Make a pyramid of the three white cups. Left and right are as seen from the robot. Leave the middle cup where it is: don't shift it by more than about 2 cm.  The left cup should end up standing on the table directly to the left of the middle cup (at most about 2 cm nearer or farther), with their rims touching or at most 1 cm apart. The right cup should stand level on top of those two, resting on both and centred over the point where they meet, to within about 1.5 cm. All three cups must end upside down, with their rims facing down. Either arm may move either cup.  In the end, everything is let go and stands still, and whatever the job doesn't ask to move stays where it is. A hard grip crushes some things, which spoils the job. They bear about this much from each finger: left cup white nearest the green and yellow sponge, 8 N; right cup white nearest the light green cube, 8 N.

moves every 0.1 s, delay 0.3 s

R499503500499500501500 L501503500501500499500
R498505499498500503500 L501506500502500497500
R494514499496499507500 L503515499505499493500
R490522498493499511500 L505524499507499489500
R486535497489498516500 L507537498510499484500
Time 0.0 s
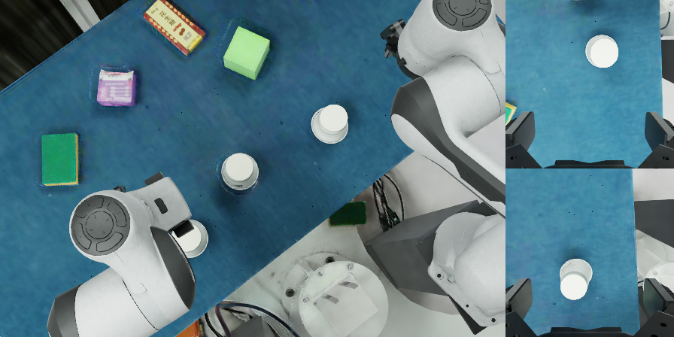C584 R561801321500600498554498416085e625714223 L457797256501600502553501415085e519713155

R482544496487497519500 L509546497513499481500
R479551495485497522500 L511553498515498479500
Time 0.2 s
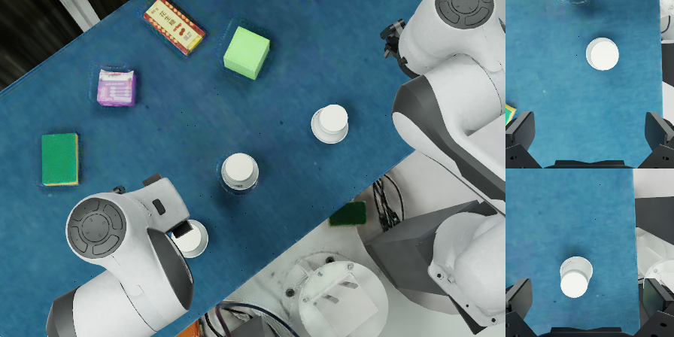C584 R560802321498600497554498416085e625713224 L457798256503600504554501416085e519713154

R478554495484497523500 L512556498516498477500
R478555495484497524500 L513556498516498477500
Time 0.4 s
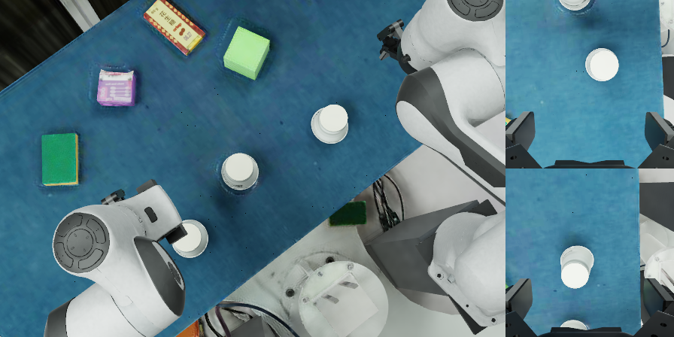C584 R558807320487599490555498416085e626712227 L458804255513599511555502417085e517713154

R478555496484497523500 L512556498516498477500
R478554498484497523500 L511556499515498477500
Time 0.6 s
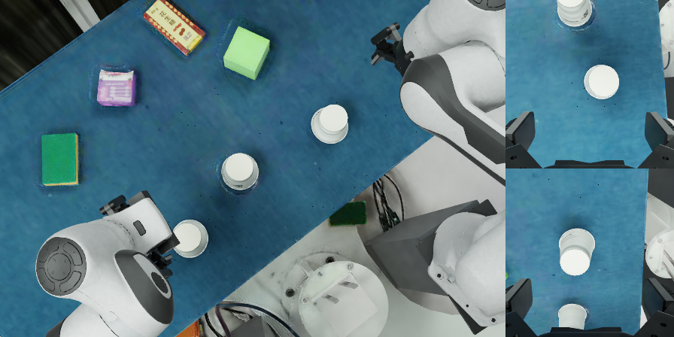C584 R555812320478596483556498417085e625711232 L458810255522596517556502417085e514712154

R479555499485497522500 L510557499515498477500
R480554501486497521500 L508556498514498478500
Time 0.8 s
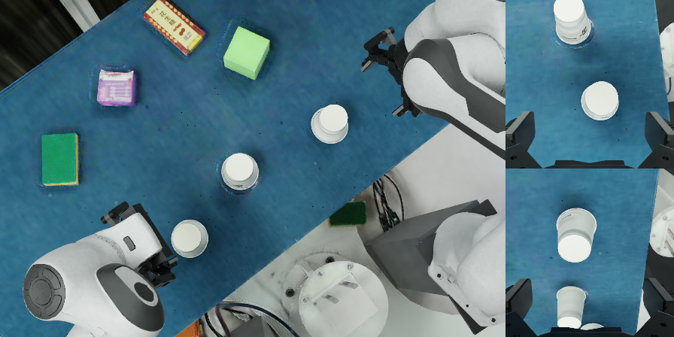C584 R551821318463589472558498418085e624708242 L461819254536589528558502419085e508711155

R481554504486497520500 L506557497513498480500
R484547505488496517500 L503552497510499483500
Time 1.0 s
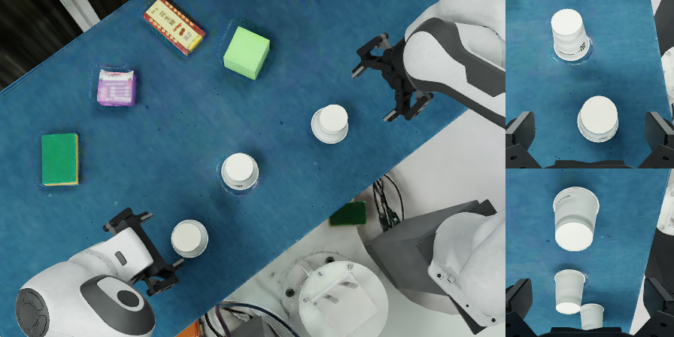C584 R548826316455583466559499419085e621707248 L463824254544583535559502419085e504710157

R486543507489496514500 L502546497508500485500
R489534508493497510500 L497534498505501490500
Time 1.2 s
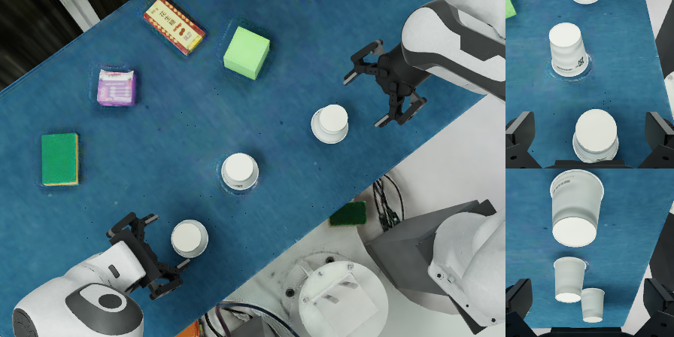C584 R545834315443571458559500419085e612706260 L465833254555571545562503421085e494708166

R492526508495497507500 L495526500503502493500
R495516506497498504500 L494517501501502496500
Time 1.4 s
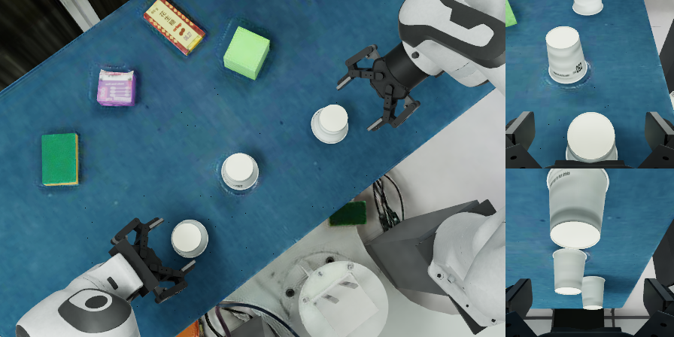C584 R543840315438563454560500420085e603707269 L467839253560562550563502423085e488707176

R496508505498499502500 L496509501
R497503504 L497504501
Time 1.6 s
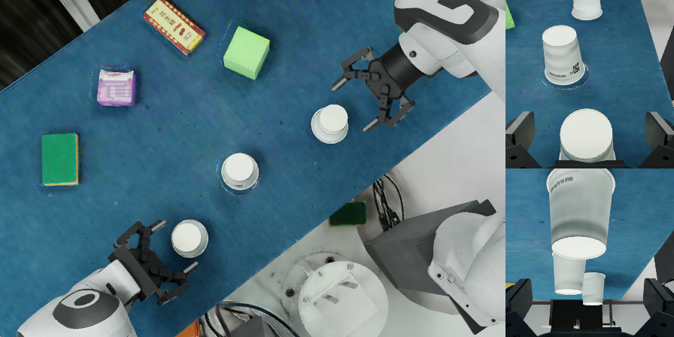C584 R542843315436560451561500421085e596709274 L467843253562560551563501423085e486707184

R497501503 L499501501
R498500502
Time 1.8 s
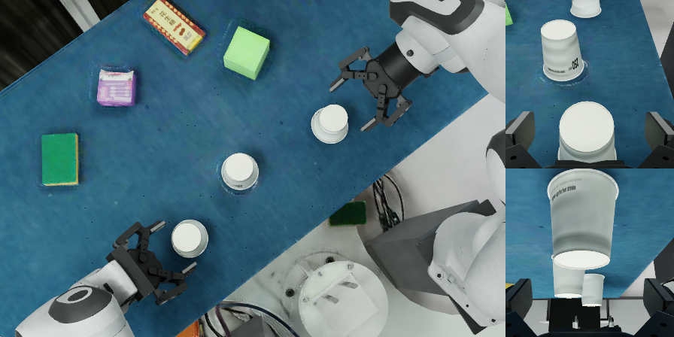C584 R541846316436558450562500422085e592711278 L466846253563559550563500422085e484708191

R498501501
R499502500
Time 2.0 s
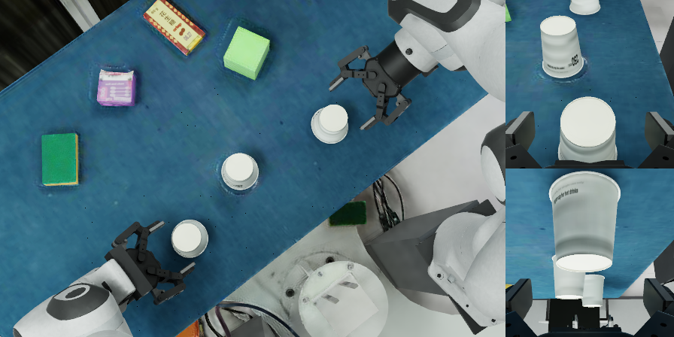C584 R541846316436558449562500422085e591711279 L465846253563559550562499422085e483708193

R500503500
R500502500
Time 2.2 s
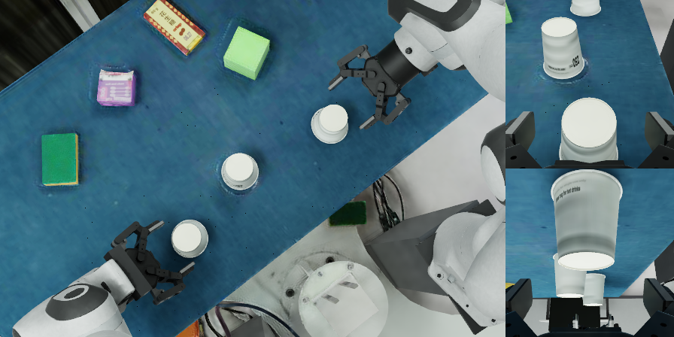C584 R541846316436558449562500421085e591711279 L465846253564558551563500422085e483708193

hold
hold
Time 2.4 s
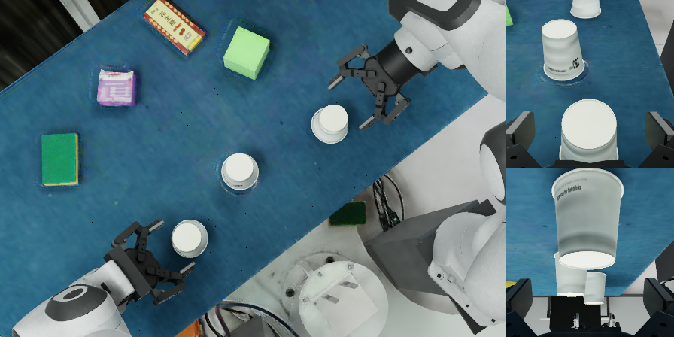C584 R541846316435557449562500421085e591711279 L466846253564557551562500422085e483708194

hold
hold
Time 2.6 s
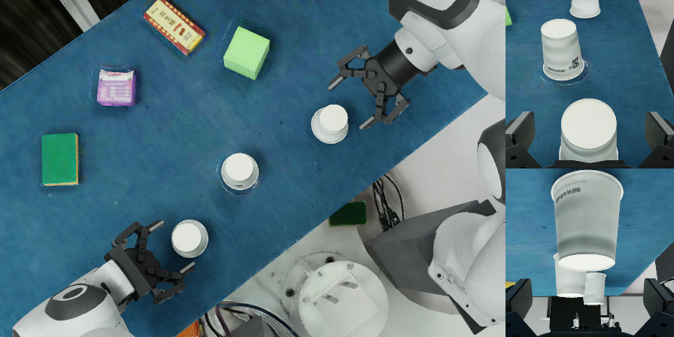C584 R541846316435557449562500421085e590711279 L466846253564558551562500422085e483708194

hold
hold
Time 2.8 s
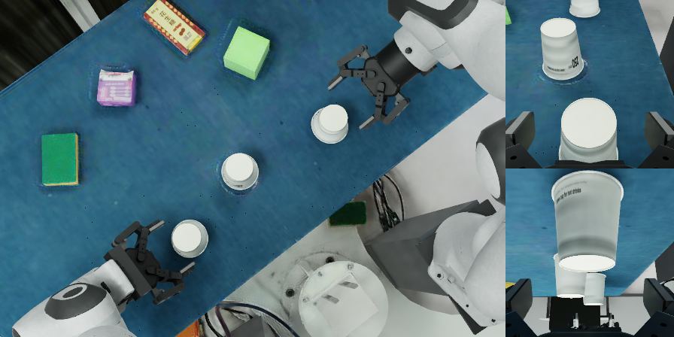C584 R541846316436557449562500422085e590711280 L466846253564558551562500422085e483708195

R498502498 L503502502
R495504496 L505504504
R488511490 L512511509
R482518485 L519519513
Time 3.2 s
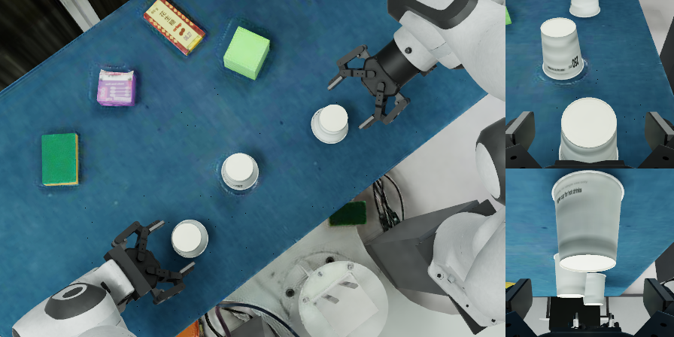C584 R540846316436557449562500421085e590712280 L466846253564558551562500422085e483708195

R478525480 L526525515
R477529477 L529530515
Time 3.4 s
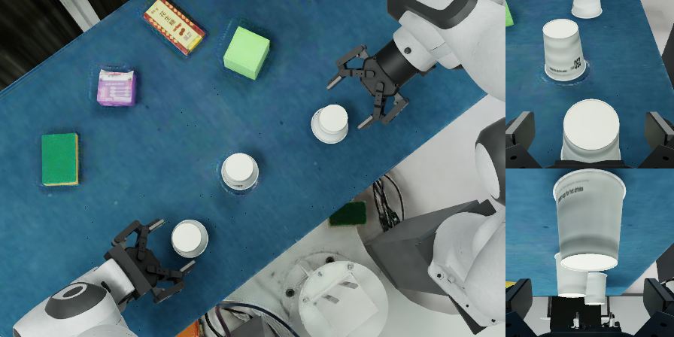C584 R540846316435557450561500421085e589712280 L466846254564557552563500422085e483708196

R483527480 L524527510498502501500
R490522485 L518522505
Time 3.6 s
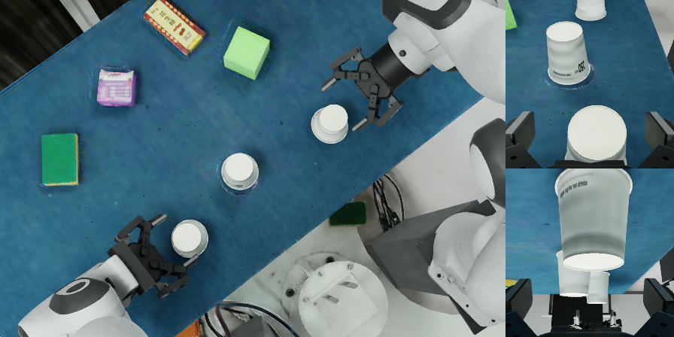C584 R536848315434556449561501421085e587712280 L468848257563556553564501423085e483709199

R497516492502500498465 L509516501498501501465
R501511497502500498465 L504511500499500501465
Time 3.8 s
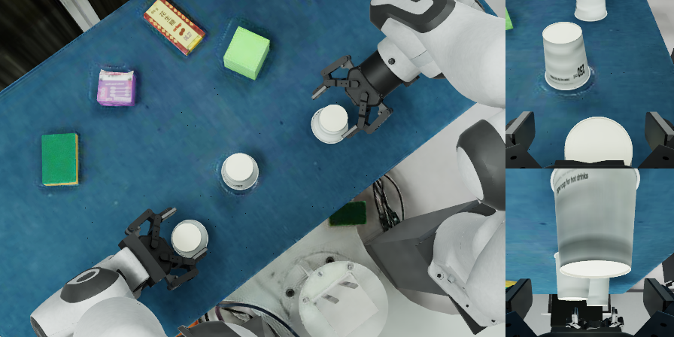C584 R532851312434555449562500421085e584714281 L472851260564556553563501423085e483710204

R502510499502500499469 L501509500499500501468
R502510499502500499478 L501508500499501500478
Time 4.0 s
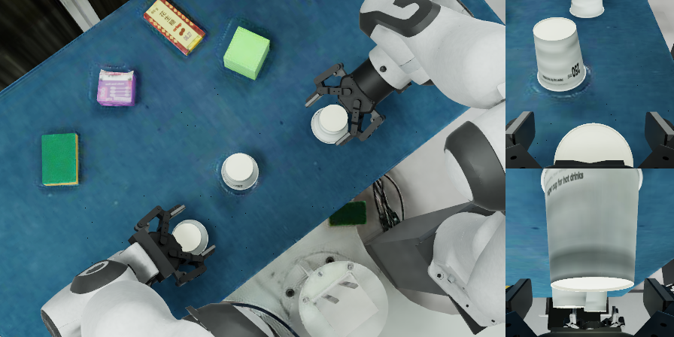C584 R530854309435555448562500422081e581715282 L475855261564557552562500422081e483711209

R501511500502500499488 L501509500499501500488
R501512500 L501510500
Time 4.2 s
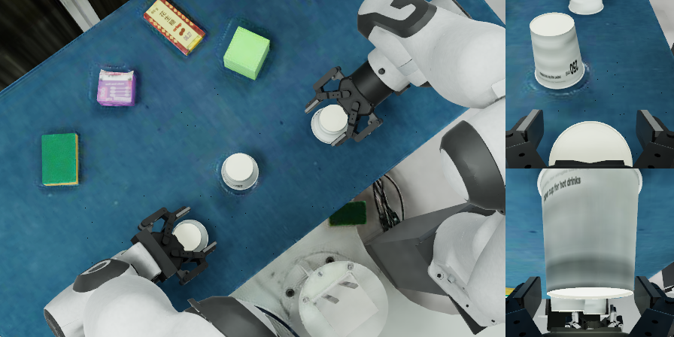C584 R530855309435555448562500422067e580715283 L475855261564557552563501422067e483712210

R501511500 L502510499
R502510500 L501509499
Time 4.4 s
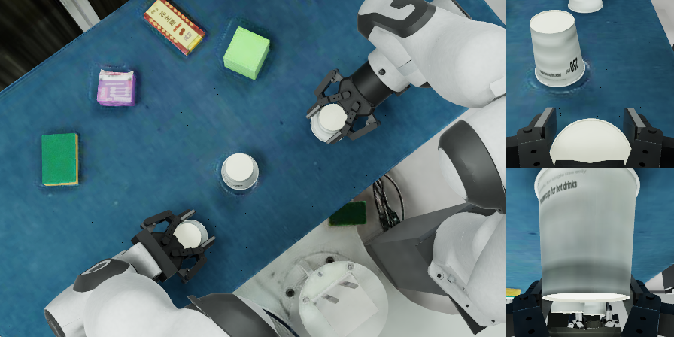C584 R530856309435555448562500422051e579716283 L475856261564557552563501422051e483712211

R502510500 L501507498
R502509500 L501506498
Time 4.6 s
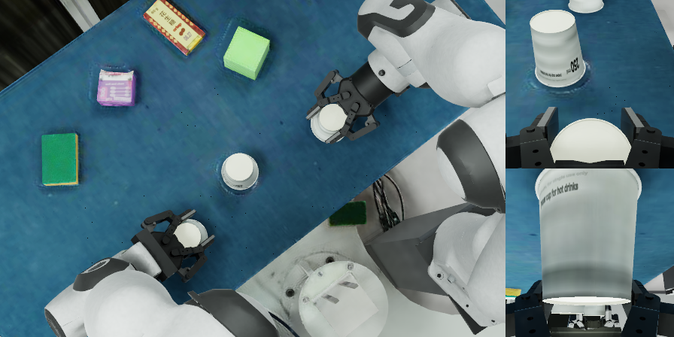C584 R530856309434555449562501422050e579716283 L475857261564557552563501422050e483713213

R502509500 L501506498
R502509500 L501506498
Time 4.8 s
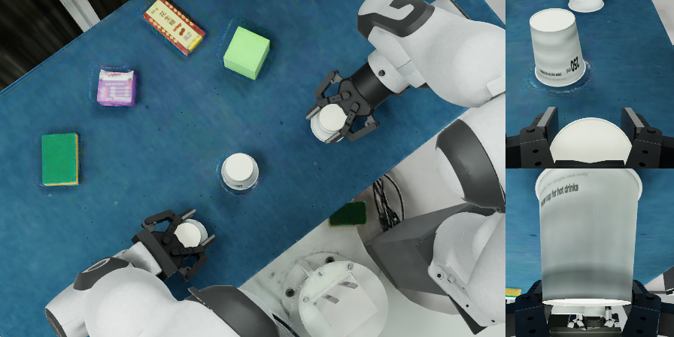C584 R530856309434555449562501422050e579716283 L475857261564557552562501422050e483713214

R502509500 L501505498
R503507500 L500505498
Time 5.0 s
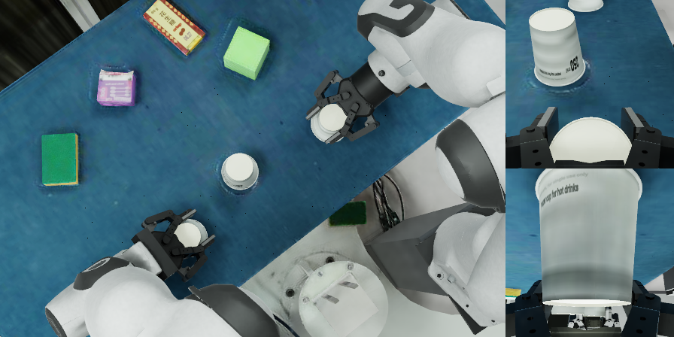C584 R530856309434555449562501422050e579716283 L475857261564557552562501422050e483713214

R503504501 L500504498
R503502501 L500503498
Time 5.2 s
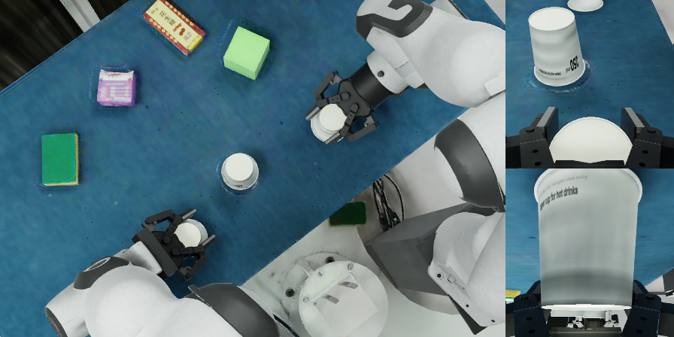C584 R530858309435556449562501422050e578717284 L475858262564557551562501422050e483713214

R503501501 L500502498
R503501501 L500501498
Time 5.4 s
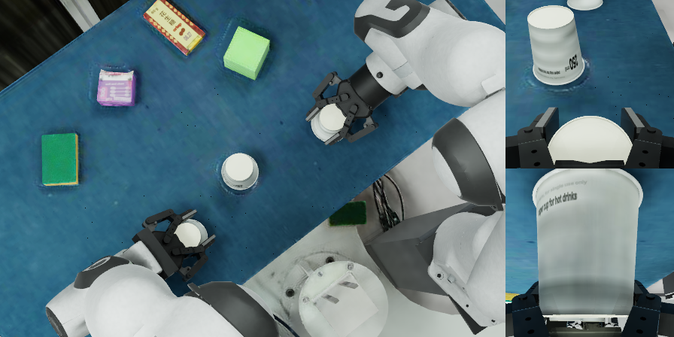C584 R530858308435556449563501422050e578717284 L475858261564557551562500422050e483714215

R503501501
R503501501
